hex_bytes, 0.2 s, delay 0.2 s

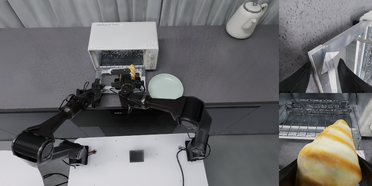R -63 738 486, -4 57 82, 100 -4 8, 72. L -212 805 456, 21 70 68, 21 -71 67, 47. Camera 848, 0 88 48, 100 0 0

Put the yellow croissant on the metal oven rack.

80C7B88118028137FE4AB800800800800800800842
